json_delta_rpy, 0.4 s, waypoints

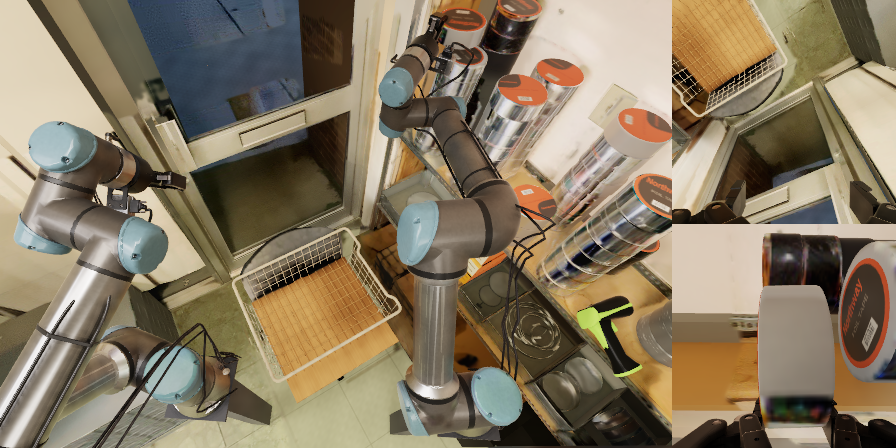R 864 -230 449, 90 -44 0, 0 0 -100, 49. L 369 427 314, 47 1 -88, -3 100 0, 88. Camera -119 11 966, 54 1 -84, 6 -100 2

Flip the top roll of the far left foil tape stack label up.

{"right": {"position": {"x": -1.4, "y": -4.5, "z": -35.6}, "rotation": {"roll": -0.6, "pitch": 0.4, "yaw": 0.0}, "grip": 0.17}}
